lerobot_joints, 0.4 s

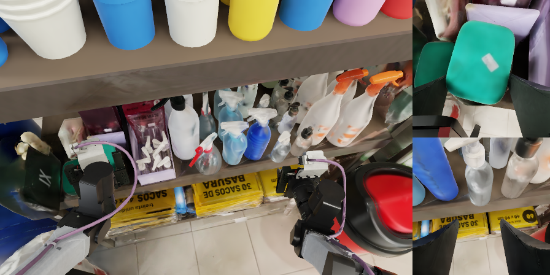R joints -15 82 15 47 -21 -7, 346 -262 77, 94 13 -31, 13 -99 -1, 57. L joints -9 65 19 16 -32 -12, 306 266 92, 81 41 -42, 42 -90 -7, 82. Camera 20 -30 816, 49 1 -87, 6 -100 2
{"right_j1.pos": -15.0, "right_j2.pos": 81.6, "right_j3.pos": 15.1, "right_j4.pos": 46.8, "right_j5.pos": -21.4, "right_j6.pos": -6.9, "right_grip.pos": 66, "left_j1.pos": -9.1, "left_j2.pos": 64.6, "left_j3.pos": 18.8, "left_j4.pos": 16.2, "left_j5.pos": -32.3, "left_j6.pos": -12.2, "left_grip.pos": 94}

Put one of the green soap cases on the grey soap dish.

{"right_j1.pos": -15.0, "right_j2.pos": 81.6, "right_j3.pos": 15.1, "right_j4.pos": 46.8, "right_j5.pos": -21.4, "right_j6.pos": -6.9, "right_grip.pos": 66, "left_j1.pos": -9.1, "left_j2.pos": 64.6, "left_j3.pos": 18.7, "left_j4.pos": 16.2, "left_j5.pos": -32.4, "left_j6.pos": -12.5, "left_grip.pos": 100}
